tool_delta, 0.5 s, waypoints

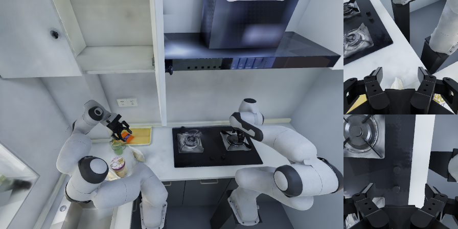R 466 898 732, 1 100 -2, 9 -2 -100, 85. L -307 854 702, 64 74 -19, -38 10 -92, 62. Camera 1193, 0 68 73, 100 0 0

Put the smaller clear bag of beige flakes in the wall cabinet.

L379468577484502502501
